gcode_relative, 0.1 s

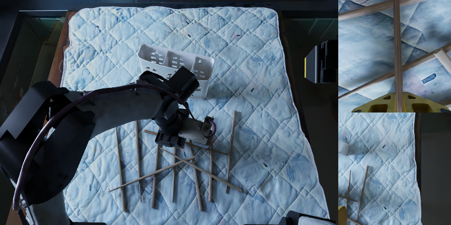R 277 -297 311, 47 3 -88, 3 -100 -2, 94. L 245 -22 20, -11 -31 -95, -96 28 1, 5. Camera -1 0 698, 44 2 -90, 1 -100 -2

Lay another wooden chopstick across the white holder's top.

T1 G91 G1 X-7.3 Y11.4 Z-7.0 A0.1 B0.0 C1.7 S88.4
T2 G91 G1 X-0.4 Y0.7 Z22.5 A-0.5 B-0.1 C2.8 S0.0
